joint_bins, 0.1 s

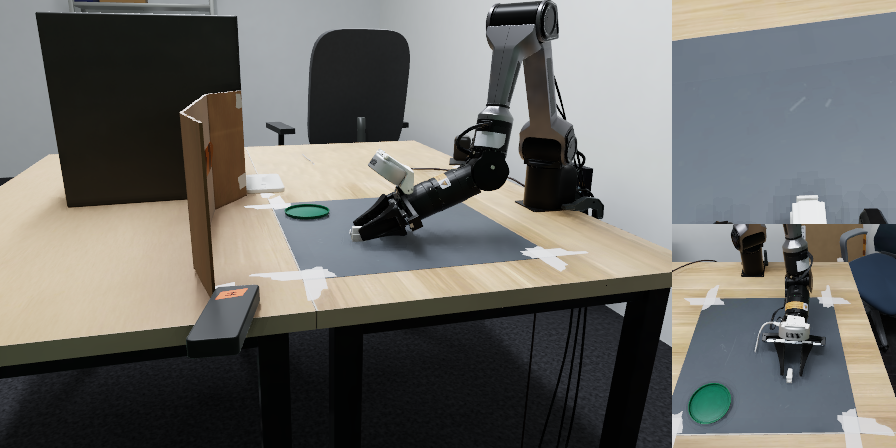R joints 36 119 -40 46 -57 -10, 409 135 24, 91 -6 -41, -5 -100 1, 35. Camera 622 932 300, -19 -93 -31, -98 20 0

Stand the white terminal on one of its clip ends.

128 128 128 128 128 128 88
